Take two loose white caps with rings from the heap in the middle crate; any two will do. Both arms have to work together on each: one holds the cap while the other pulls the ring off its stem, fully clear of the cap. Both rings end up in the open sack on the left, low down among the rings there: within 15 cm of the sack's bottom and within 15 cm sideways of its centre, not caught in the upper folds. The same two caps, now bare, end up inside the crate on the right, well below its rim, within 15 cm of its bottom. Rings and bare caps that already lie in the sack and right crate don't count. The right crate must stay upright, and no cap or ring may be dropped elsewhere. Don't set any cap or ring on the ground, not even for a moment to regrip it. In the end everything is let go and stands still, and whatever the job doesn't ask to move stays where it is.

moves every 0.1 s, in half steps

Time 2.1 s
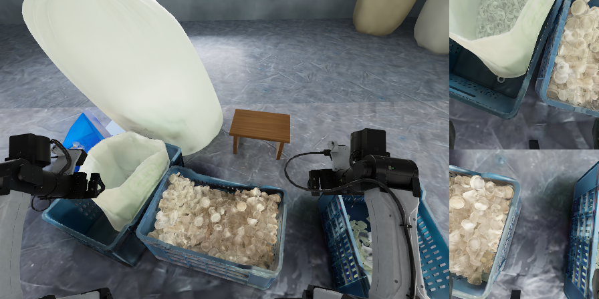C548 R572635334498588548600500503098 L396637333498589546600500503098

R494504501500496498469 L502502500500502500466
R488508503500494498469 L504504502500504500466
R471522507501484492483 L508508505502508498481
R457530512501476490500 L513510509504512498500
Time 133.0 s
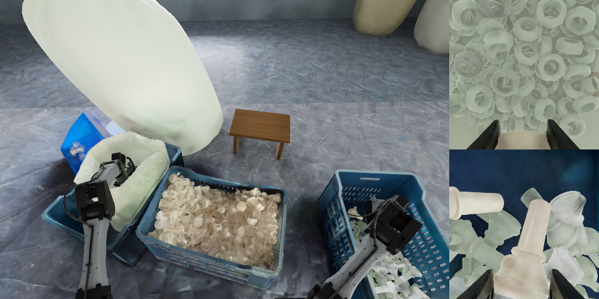C548 R678757357529592527595477477040 L375748400498599517597506476033

R527508509501500490490 L510558481490494503490
R525508508501500492490 L510554483490494503490
R525508508501500492490 L510556483490494501490
R525508510501500492490 L510558481490496501490
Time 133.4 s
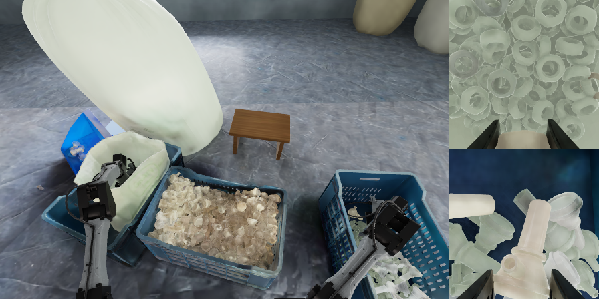C548 R680759357530592526594475477040 L376749400498599516597505477033

R522510506499500492490 L510558479490496501490
R518512504 L510554481490496503490
R512510503 L508550481490496503490
R508508503 L508548483492496503490
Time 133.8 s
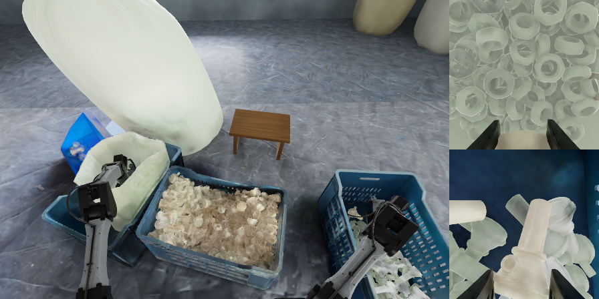C548 R683759358533591526594473477040 L376751399499599515597505478033

R506508501 L508546483492496503490
R504508500 L506544482492496503490
R504508500 L506544482492496503490
R504508500 L506544482492498503490
R504508500 L506544482492498503490
R504508500 L506544482492498503490
R504508500 L506544482492498503490
R502506500 L506544482492498503490
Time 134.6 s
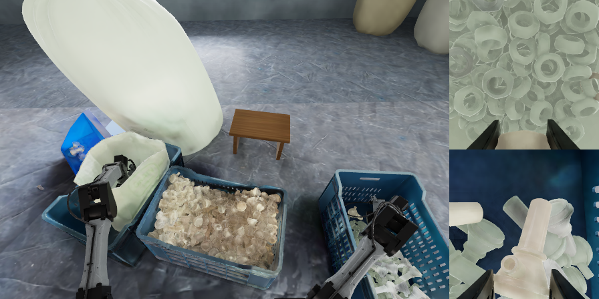C548 R683760358534590526593472477040 L376752398498599514598505478033

R500506498 L506540484492498503490
R498506498 L505526490
R498506498 L500508500
R498506498 L497494506
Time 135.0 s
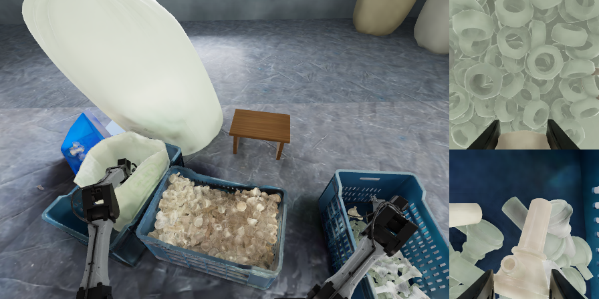C548 R684760358534590526593472477039 L378757396498599511598504478033

R498504498 L495492506
R496504498 L498496502
R496504498 L498496502
R496504498 L498496502
R496504498 L498496502
R496504498 L498496502
R496504498 L498496502
R496504498
R496504498
R496504498
R496504498
R496504498500500502520 L498498502500498500516
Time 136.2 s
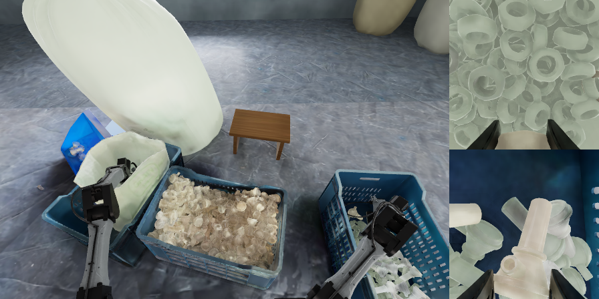C548 R684760358534590526593472477040 L377757397498599511598505479033

R496504498500500502520 L498498502502498500516
R498504498500500502518 L498498502502500500515
R502496500
R508484505
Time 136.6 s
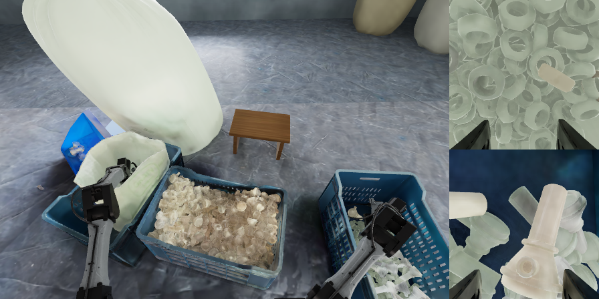C548 R682763356532592524594473478057 L377757397498599511598505479048

R509478509
R505470511 L498488504
R501462510 L495478508504500500500
R487442509506500499500 L488450519510502503500
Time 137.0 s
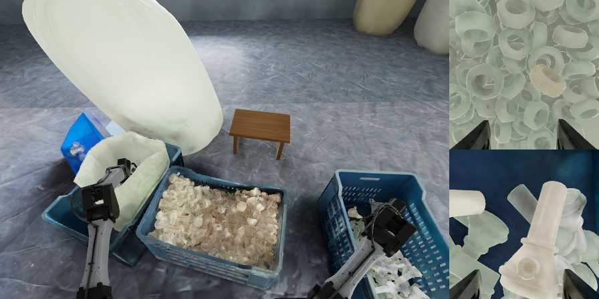C548 R682763356533591524593473478057 L377757396498599511598505479048

R473416509508498503500 L483422529516504506500
R456376516512498505500 L474376542523508508500
R451344531518496504500 L464338557531512511500
R474358544520496498500 L468358557529512509500
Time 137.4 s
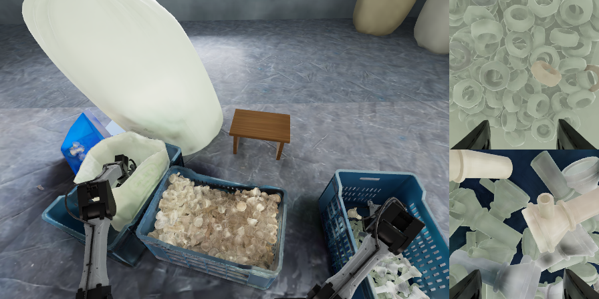C548 R673757350526594521595478478057 L377746399496599516597507476048

R477344550522498496500 L463354547527514509500
R468342543524498498500 L459360526523516510500
R443336529522498504500 L463350510519520512500
R463360533520498500500 L471374509517516510500
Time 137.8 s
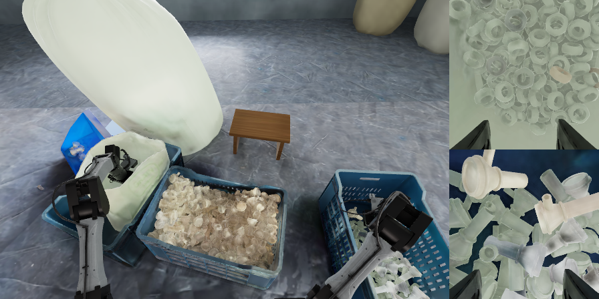C548 R667741352524594526596481478057 L372730402494597525595514471048

R464354539520498500500 L479360512519520510500
R455356532520498502500 L496356504515522510500
R432348520517498508500 L507346493513526509500
R450370523518500504500 L507376493511520507500
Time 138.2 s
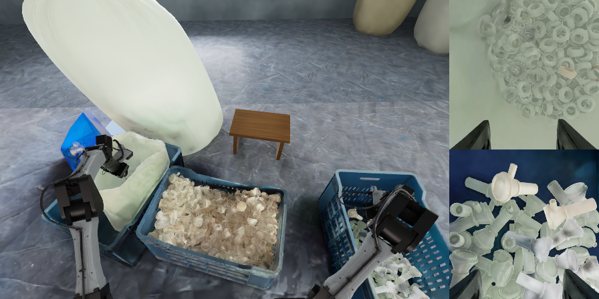C548 R660727353521593530596485479057 L371712403492594532591520464048

R455370526520500502500 L511376491511520507500
R454378522518500502500 L517380488510520505500
R445384513516498506500 L522386484508520505500
R446378517516498504500 L521380486508520505500
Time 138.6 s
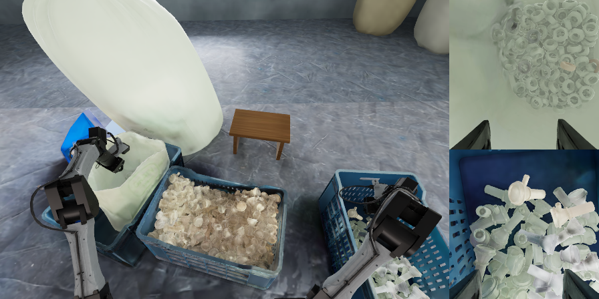C548 R655717353519593532597487478057 L372700401491594534588524459048

R456384520516498502500 L521384494512518505500
R458398518516500504500 L520390498512518503500
R466420515514500503500 L520412498510514503500
R471432513512500501500 L516426500510512501500
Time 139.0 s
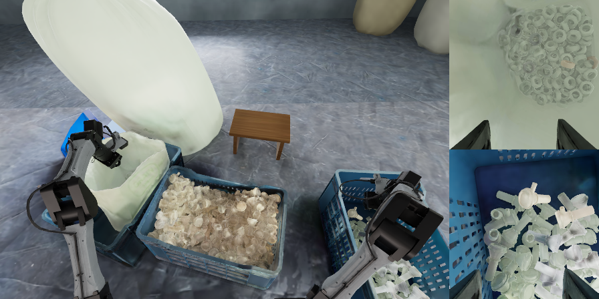C548 R651707354518592535597490478057 L373689400491593536585526454048

R479440512512500499500 L514442499508508501500
R483442514512500499500 L512448501510508501500
R486442517512500497500 L510448505510506501500
R488442517513498495500 L509448507512506499500
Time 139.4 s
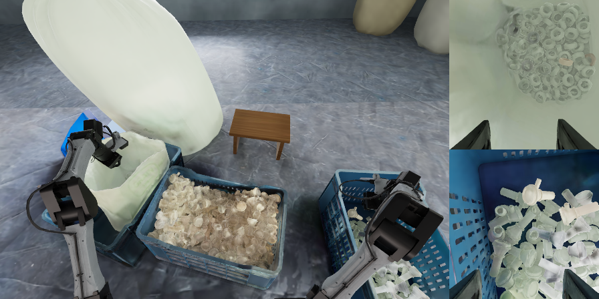C548 R649707354516593534597492478057 L374689400491593535584526452048

R490442519515498495500 L509448507512506499500
R492442519515498495500 L509450507512506499500
R492442519515498495500 L509450507512504499500
R492442519513498495500 L509450507512504501500
R492442519513498493500 L509450507512504501500
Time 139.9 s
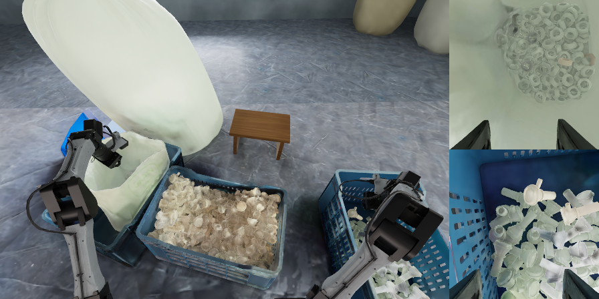C548 R649707354515593534597492478057 L374688400492593535584526452048

R492442519513500493500 L507450507512504499500
R494440520515500493500 L507450507512504499500
R494440520515500493500 L507452507512504501500
R494442518513500493500 L507452507512504501500
R494440520513500493500 L507452507512504499500
R494440520515500493500 L507452507512504499500
R494440520515500493500 L507454507510504499500
R494440520515498493500 L507454507510504499500
R494440520513498493500 L507454507510504499500
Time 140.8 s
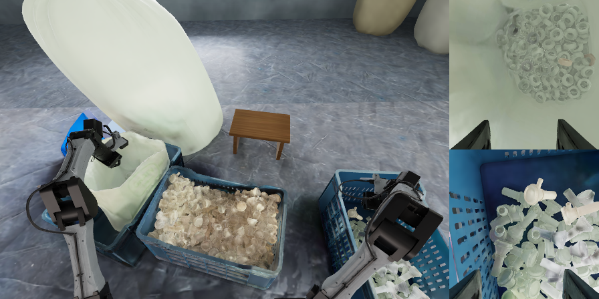C548 R649707354515593534597492478057 L374688400492593536584526452048

R494440520513498493500 L507456507512504499500
R494440520515498493500 L507456507510504499500
R494440520515498493500 L505458507510504501500
R496440520515498493500 L505462507510504501500
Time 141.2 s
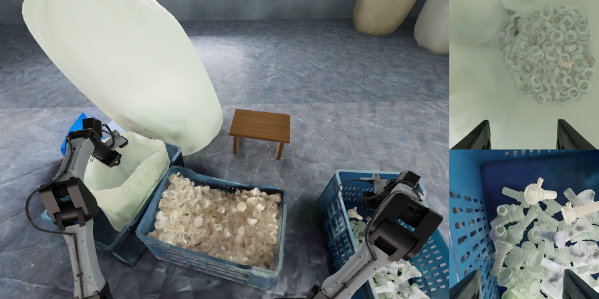C548 R649707354515593534597492478057 L374686400492593537584526452048

R496440520515498493500 L506466505508504501500
R494440520515498493500 L506466505508504501500
R496440520515498493500 L506466505508504501500
R496440520515498493500 L506466505508504501500
R494440520515498493500 L506466505508504501500
R496440520515498493500 L506468505508502501500
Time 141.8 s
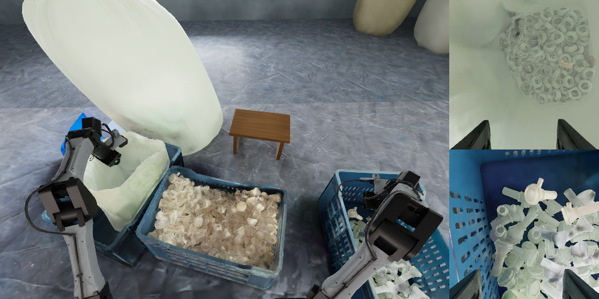C548 R649707354515593534597492478057 L374685400492592538583527451048

R496440520513498493500 L504476504506502501500
R496440520513498493500 L504488504
R496440520515500493500
R496440520515500493500
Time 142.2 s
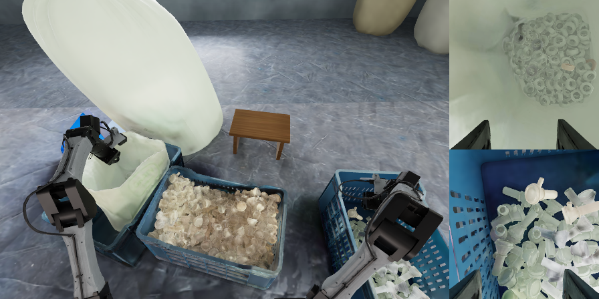C548 R649707353515593534597493478057 L375682400492591540583529452048

R496440520515498491500 L500504502
R496440520515498491500 L500504502
R496440520515500493500 L500504502
R498440520515500491500 L500504500
R498440520515498491500 L500506500
R498438520515498491500 L500506500
R498438520515500491500 L500506500
R498438520515498491500 L500506500
R500500500500500500500 L500500500
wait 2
R497490506 L500508500
R499480508 L500510498
